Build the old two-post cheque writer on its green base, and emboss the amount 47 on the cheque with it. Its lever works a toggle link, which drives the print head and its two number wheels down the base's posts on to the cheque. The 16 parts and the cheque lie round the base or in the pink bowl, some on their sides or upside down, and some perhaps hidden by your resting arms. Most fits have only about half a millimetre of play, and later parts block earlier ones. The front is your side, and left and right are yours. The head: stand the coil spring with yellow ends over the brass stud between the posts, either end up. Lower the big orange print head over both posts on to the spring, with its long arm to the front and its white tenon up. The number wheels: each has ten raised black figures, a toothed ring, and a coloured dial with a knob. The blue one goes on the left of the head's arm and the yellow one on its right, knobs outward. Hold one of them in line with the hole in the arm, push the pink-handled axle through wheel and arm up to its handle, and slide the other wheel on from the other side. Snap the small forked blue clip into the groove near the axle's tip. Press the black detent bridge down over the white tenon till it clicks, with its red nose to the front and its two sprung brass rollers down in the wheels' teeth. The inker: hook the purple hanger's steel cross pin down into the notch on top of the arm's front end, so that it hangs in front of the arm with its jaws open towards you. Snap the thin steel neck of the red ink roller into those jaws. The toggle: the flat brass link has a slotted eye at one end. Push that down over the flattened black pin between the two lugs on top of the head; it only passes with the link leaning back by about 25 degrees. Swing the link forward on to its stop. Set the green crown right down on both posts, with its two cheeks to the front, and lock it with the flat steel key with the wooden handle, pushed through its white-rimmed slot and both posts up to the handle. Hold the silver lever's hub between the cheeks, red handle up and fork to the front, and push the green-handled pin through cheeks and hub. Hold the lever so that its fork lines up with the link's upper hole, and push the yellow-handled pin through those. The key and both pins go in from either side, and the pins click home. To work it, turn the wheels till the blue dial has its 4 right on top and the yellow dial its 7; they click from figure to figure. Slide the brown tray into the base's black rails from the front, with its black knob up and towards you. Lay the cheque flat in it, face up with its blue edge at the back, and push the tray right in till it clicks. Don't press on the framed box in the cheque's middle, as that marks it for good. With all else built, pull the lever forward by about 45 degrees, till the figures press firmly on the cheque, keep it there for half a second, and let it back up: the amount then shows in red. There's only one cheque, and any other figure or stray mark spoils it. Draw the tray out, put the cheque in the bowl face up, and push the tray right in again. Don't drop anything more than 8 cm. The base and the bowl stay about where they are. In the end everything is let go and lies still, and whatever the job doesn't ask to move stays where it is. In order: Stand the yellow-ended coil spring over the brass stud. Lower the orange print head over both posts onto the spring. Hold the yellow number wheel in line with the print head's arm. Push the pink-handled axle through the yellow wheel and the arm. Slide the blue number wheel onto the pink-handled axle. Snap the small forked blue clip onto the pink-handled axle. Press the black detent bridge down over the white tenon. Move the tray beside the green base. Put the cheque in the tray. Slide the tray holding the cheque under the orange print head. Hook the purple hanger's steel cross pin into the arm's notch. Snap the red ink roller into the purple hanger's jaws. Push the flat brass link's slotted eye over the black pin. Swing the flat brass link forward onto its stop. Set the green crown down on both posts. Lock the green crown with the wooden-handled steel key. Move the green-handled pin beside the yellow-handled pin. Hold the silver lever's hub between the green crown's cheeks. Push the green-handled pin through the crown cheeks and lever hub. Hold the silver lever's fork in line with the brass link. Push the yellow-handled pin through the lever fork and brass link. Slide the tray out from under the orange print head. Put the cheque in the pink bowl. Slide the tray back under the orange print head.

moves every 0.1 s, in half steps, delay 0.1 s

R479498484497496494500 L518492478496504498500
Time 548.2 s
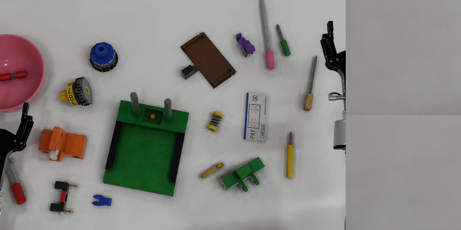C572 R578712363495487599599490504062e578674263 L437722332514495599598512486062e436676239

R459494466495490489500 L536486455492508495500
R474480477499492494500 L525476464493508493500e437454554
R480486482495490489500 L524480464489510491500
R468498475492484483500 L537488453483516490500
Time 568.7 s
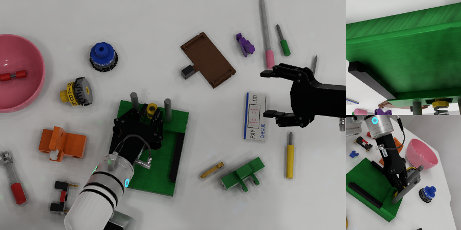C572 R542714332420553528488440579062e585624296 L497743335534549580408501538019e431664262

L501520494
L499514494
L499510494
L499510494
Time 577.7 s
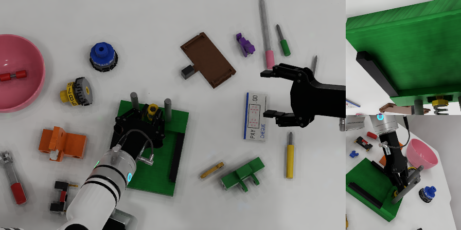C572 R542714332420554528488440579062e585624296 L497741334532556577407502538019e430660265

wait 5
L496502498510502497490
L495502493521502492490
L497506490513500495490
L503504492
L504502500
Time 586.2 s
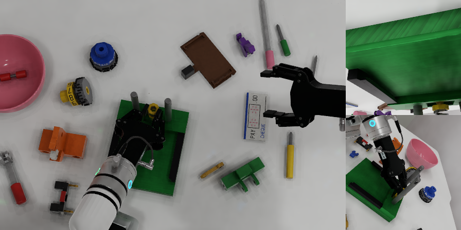C572 R542714332420554528488440579062e585624296 L497744335533547582407499538019e433665260

L499512492
L499510492
L499510492
L499510492
L499510492
L499510492
L499510492
L499504492
L499498492
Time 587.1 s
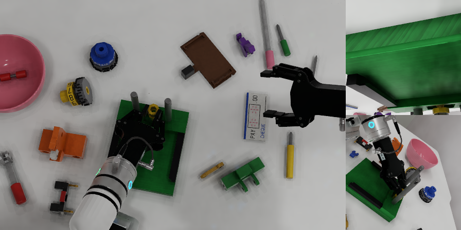C572 R542714332420554528488440579062e585624296 L497744335533547582407498538019e433666260

L497494492
L497494494
L497494494
L496492496
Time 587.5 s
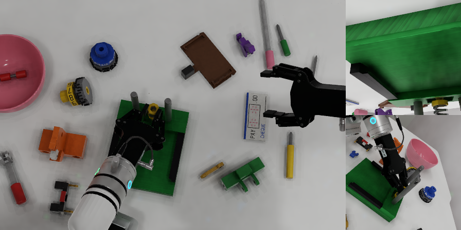C572 R542714332420554528488440579062e585624296 L497742334533548581407499538019e432665261

L496492500
L496496502
hold
hold
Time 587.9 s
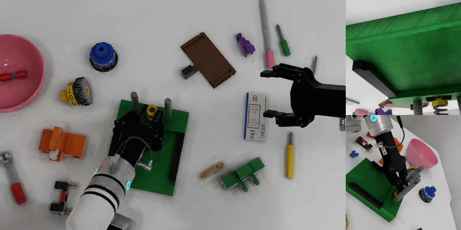C572 R542714332420554528488440579062e585624296 L497741334533549581407499538019e431664261

hold
L500500500
L500502500
L502504500
L502504500
L502502498
hold
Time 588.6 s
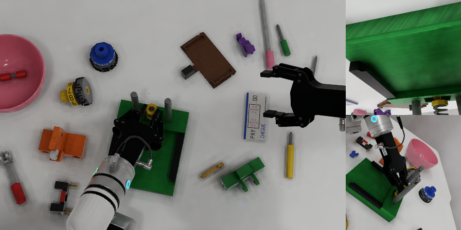C572 R542714332420554528488440579062e585624296 L496741334532549581407499538019e431664261

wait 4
L502502498
L502502498
L502502498
L502502498
hold
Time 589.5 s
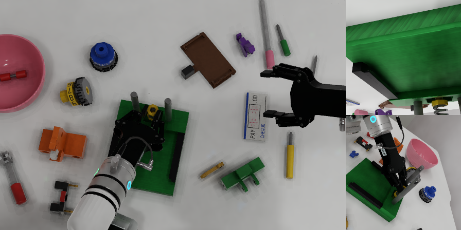C572 R542714332420554528488440579062e585624296 L497742334533549581407499538019e431664261

hold
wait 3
L498502500
hold
L498504500
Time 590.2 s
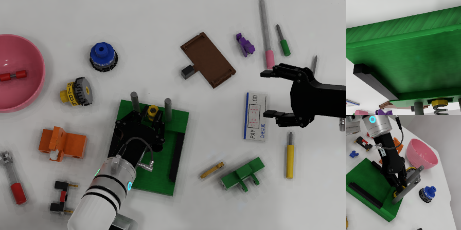C572 R542714332420554528488440579062e585624296 L497742334532549581407499538019e432664261

L500502500
hold
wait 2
L502504500
L502506500
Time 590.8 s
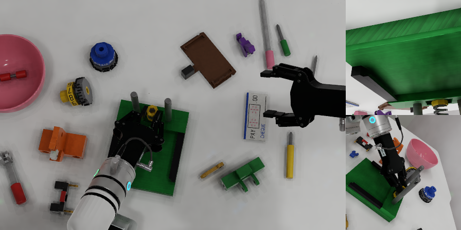C572 R542714332420554528488440579062e585624296 L497743334532549581407499538019e432665261

L500506500
L500508500
L500508500
L500508500
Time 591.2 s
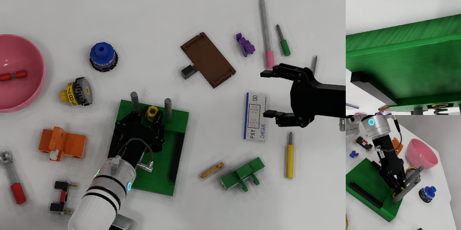C572 R542714332420554528488440579062e585624296 L497744334532549581407499538019e432665260

L500508500
L500506500
hold
hold
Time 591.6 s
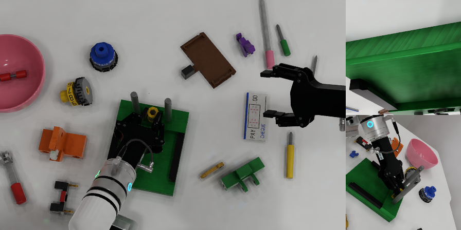C572 R542714332420554528488440579062e585624296 L497745334532549581407499538019e433666260

hold
hold
L500502500500500500514
L500502500500500500506
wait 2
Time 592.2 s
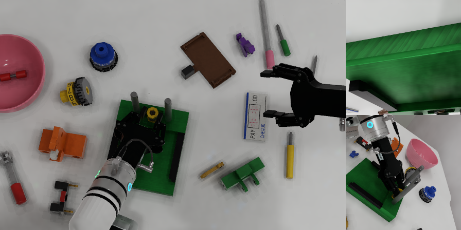C572 R542714332420554528488440579062e585624296 L497745334532549581407499538026e433666260

hold
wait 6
L494488481
L485476462
L470468459
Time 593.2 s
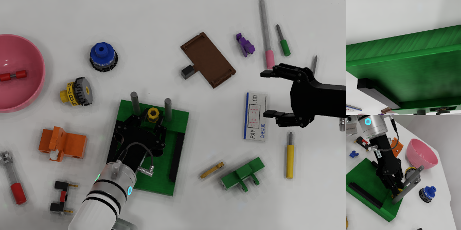C572 R542714332420554528488440579062e585624296 L497744331533549581408499539025e431665259

L459462462500496500500
L437450466500492500507
L421444468498488500507
L416458476498486500505
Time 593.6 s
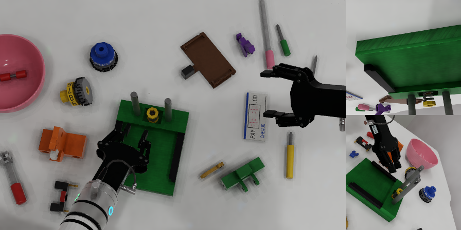C572 R542714332420554528488440579062e585624296 L488735323531549581407500536029e421661256

L424474477500486500500
L428480475500486502500
L430484475498488500500
L430486475500488500500
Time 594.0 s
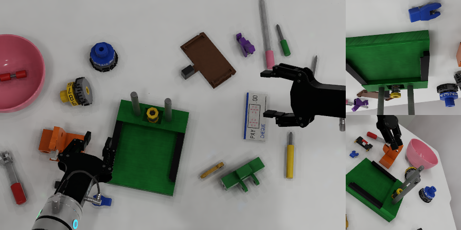C572 R542714332420554528488440579062e585624296 L474729317524550583404501527031e411657251

L434488478500488502500
L457492486500492500500
L465500491
L467506489500496500500
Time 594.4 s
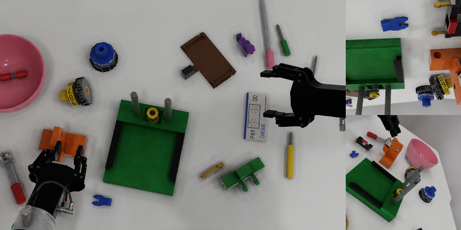C572 R542714332420554528488440579062e585624296 L463727313519550585402502521031e406653246

L467510489
L475506492500496502500
L476504494
L482502494
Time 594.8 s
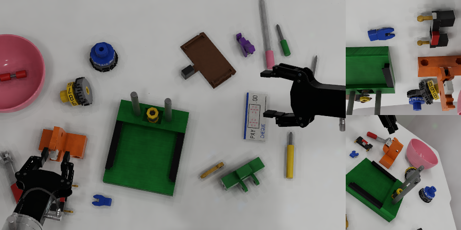C572 R542714332420554528488440579062e585624296 L458729311516550585402501518031e404652243

L482504496
L484504495500498500500
L484504495
L486504497
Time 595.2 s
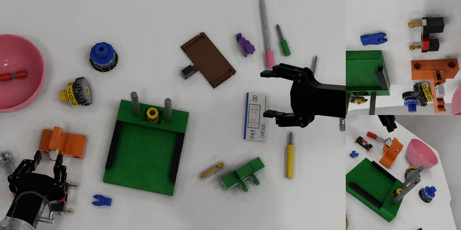C572 R542714332420554528488440579062e585624296 L455730310516550585401501517031e403652242

L490502499
L496500500
hold
hold
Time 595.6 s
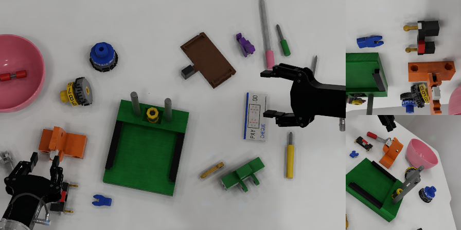C572 R542714332420554528488440579062e585624296 L454730310515550585401501517031e403652241

L498528502
L500554502
L504540498
L508532501500500500500
L504538504
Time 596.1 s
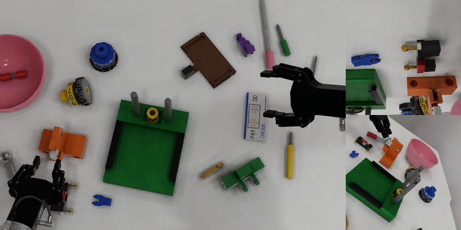C572 R542714332420554528488440579062e585624296 L453738310515550585401501517031e406656241

L506538503
L504524502
L505516509
L505514513
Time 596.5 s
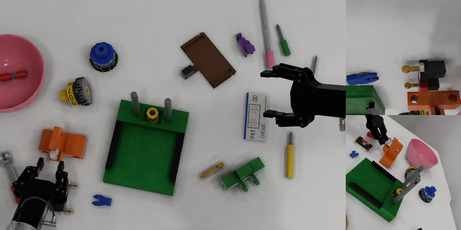C572 R542714332420554528488440579062e585624296 L453744311515550585401501516031e409660241

L507510515
L505508515
L505506515
L505506515
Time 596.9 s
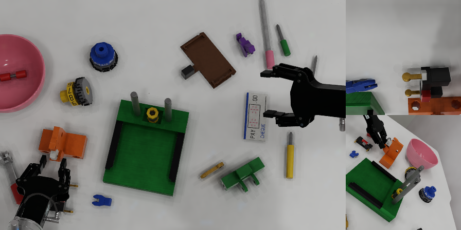C572 R542714332420554528488440579062e585624296 L454747313515550585401501517031e411661242

L504506516
L505504513
L503500506502500500469
L502498504502500500469
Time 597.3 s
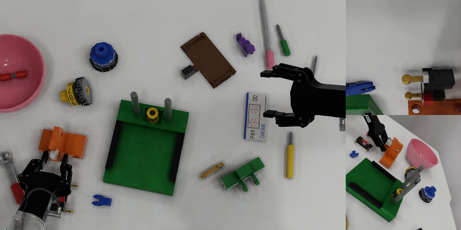C572 R542714332420554528488440579062e585624296 L454748315515550585401501517025e412662243

L502498502500500500482
L502498502500498500484
L500498502500498500484
L500498502500500500484
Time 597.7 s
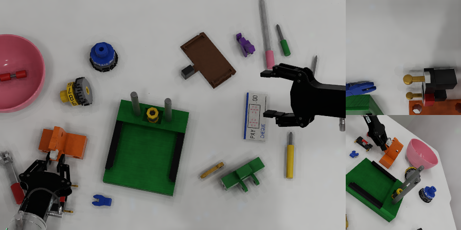C572 R542714332420554528488440579062e585624296 L454748315514550585401500516018e412662243

hold
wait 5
L502476502
L502452500
L515436485500502504490
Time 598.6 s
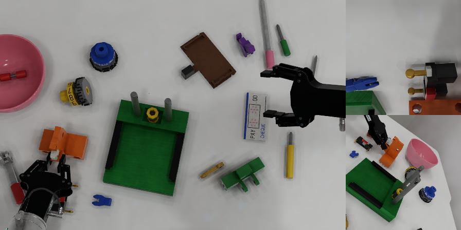C572 R542714332420554528488440579062e585624296 L455745314515551585401500517018e411660243

L531432469495504510490
L551436469489510515490
L557438475486514521490
L559442494484516521490
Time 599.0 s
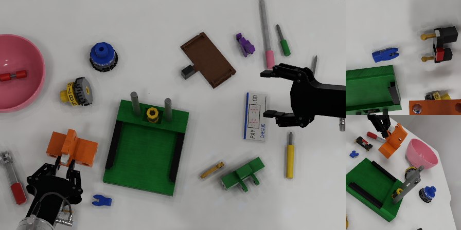C572 R542714332420554528488440579062e585624296 L463732309514557581403490524018e407655247

L558450507482518518490
L555454517484520519490
L555458517484520521490
L533474511498544544490
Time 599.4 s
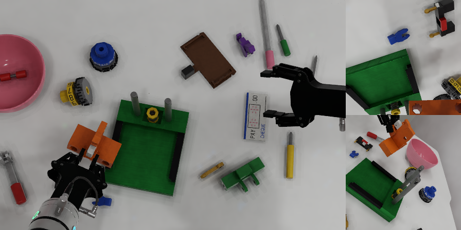C572 R542714332420554528488440579062e585624296 L473723310514569571410479539018e412648262

L516488504512570565490
L498500502517576576490
L503494506519578574490
L506496505517578572490
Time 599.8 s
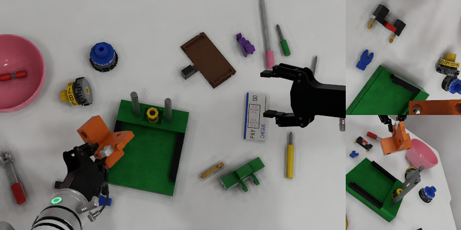C572 R542714332420554528488440579062e585624296 L476721310514572568458442570018e423638276

L504496504517576574490
L504496504517576574490
L506496505517578572490
L506496505517578572490
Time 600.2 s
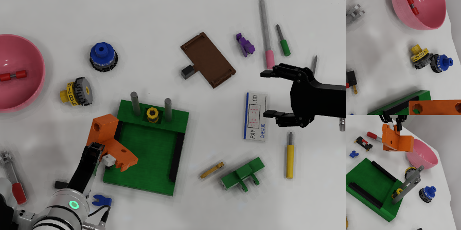C572 R542714332420554528488440579062e585624296 L476721310514572568537432563018e439628285

L506498503517576574490
L506498503517576574490
L506498503517578574490
L527482509501554550490
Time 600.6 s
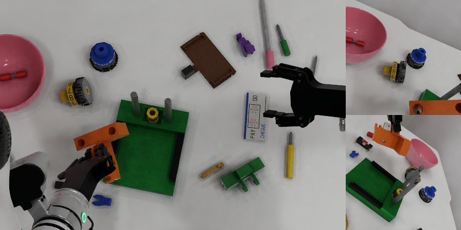C572 R542714332420554528488440579062e585624296 L476720311514571569592465517018e458620288

L549466513487530529490
L557452530486522521490
L553454535486520521490
L550462547489516515490
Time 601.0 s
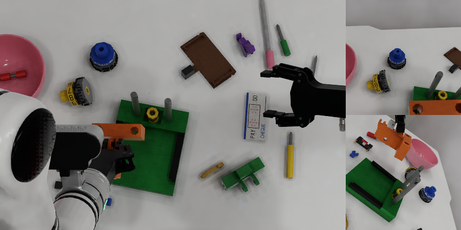C572 R542714332420554528488440579062e585624296 L484715313512580559599490494018e472600283

L540472548493512509490
L528480541495508508490
L521486530495506506490
L516490522496504504490
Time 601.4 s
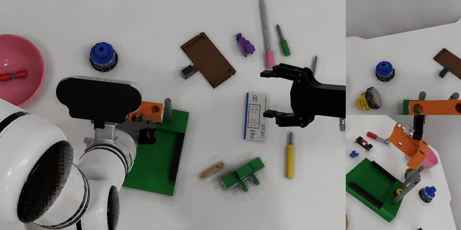C572 R542714332420554528488440579062e585624296 L491710321510584553599497486018e477587276

L510498519498504502490
L510502519
L507506515498502502490
L505508513
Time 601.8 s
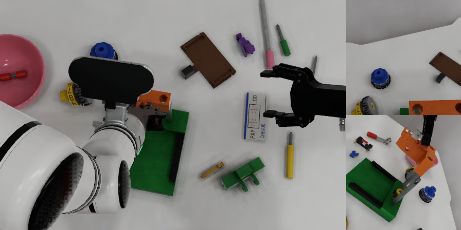C572 R542714332420554528488440579062e585624296 L494710325510585551599498483018e479586274

L507504513498502502490
L507504513
L507504513500502502490
L503504506
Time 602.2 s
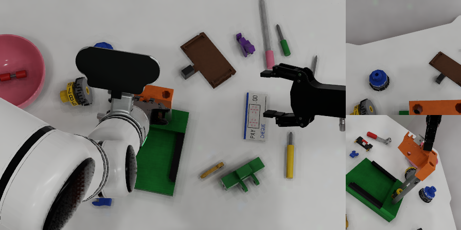C572 R542714332420554528488440579062e585624296 L495711328510586550598499482018e481587274

hold
hold
hold
L502498502
L502496504498500498490
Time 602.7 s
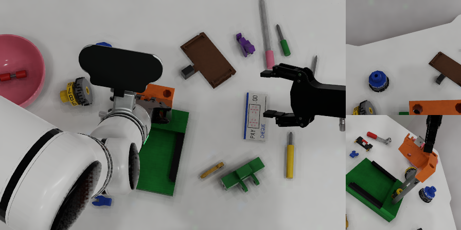C572 R542714332420554528488440579062e585624296 L495711328509586550598500482018e482587274

L502496504
hold
L500504500
L500508500
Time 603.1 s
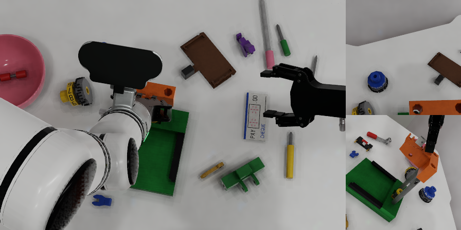C572 R542714332420554528488440579062e585624296 L495710329510586549598499482018e481587274

L500510500
L500510500
L500512500
L500514500
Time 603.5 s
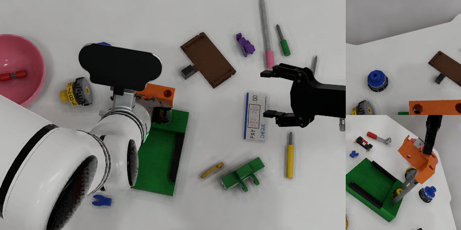C572 R542714332420554528488440579062e585624296 L495712329510586549598499481018e481588275

L500514498
L500514498
L498516498
L498514498
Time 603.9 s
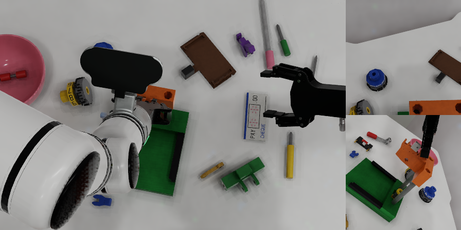C572 R542714332420554528488440579062e585624296 L495715329510586549598499481018e481590276

L498514498
L500516498
L500514498
L498514498
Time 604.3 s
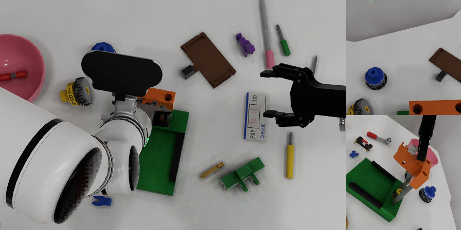C572 R542714332420554528488440579062e585624296 L495717329510586549598499481018e481593277

L498516498
L500512498
L500512498
L498516498
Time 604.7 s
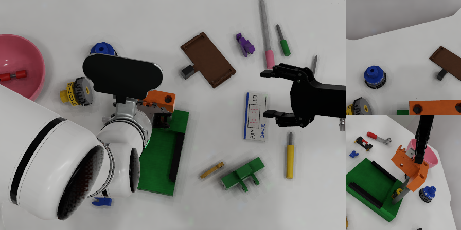C572 R542714332420554528488440579062e585624296 L495719329510586549598499481018e481595278

L498514498
L500512498
L500516498
L498514498
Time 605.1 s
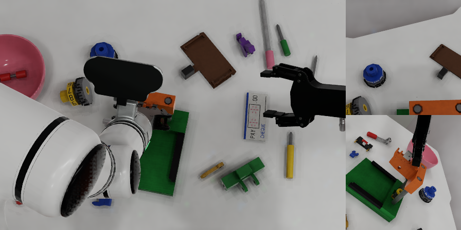C572 R542714332420554528488440579062e585624296 L495722329510586549598499481018e481597279

L498514498
L500516498
L500514498
L498514498
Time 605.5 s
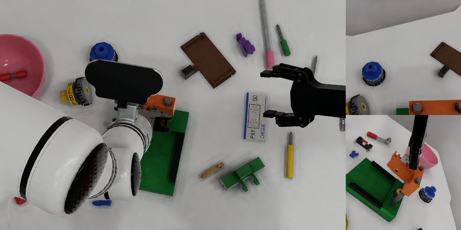C572 R542714332420554528488440579062e585624296 L495724329510586549598499481018e481599279

L498516496
L500514496
L500514498
L498516498
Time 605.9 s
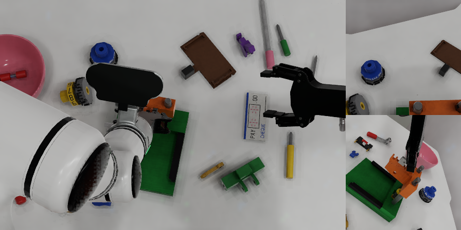C572 R542714332420554528488440579062e585624296 L495726329510586550598499481018e482602280

L498514498
L500516498
L500518496
L498514496
